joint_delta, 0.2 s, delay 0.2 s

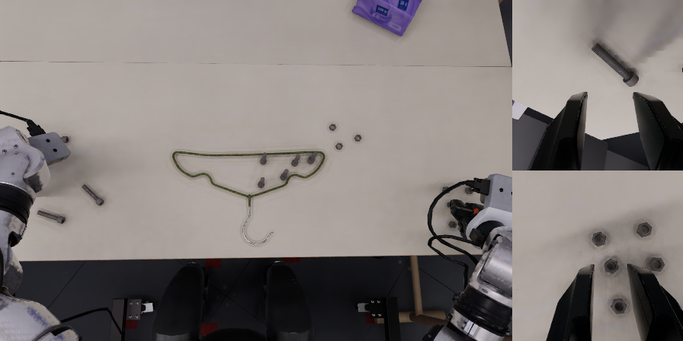R joints -26 -45 -18 15 3 70 39, 325 -364 44, 58 -3 -82, -7 -100 -1, 25. L joints -59 71 -77 37 -3 45 -67, 238 437 47, -15 39 -91, -69 -70 -19, 34. Camera 151 24 719, 26 -1 -97, 15 -99 5

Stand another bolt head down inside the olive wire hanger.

R500500500500500500500501 L503450500582500466513501
